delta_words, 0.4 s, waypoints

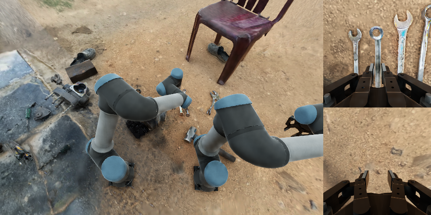R 738 810 320, 0 100 -1, 54 0 -84, 36. L 114 1013 666, 0 100 1, 100 0 7, 12. Camera 1072, 2 87 50, 100 -2 0

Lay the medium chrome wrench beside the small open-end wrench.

R right 0 open 1 L down 31 near 1 tipaway 0 close 12
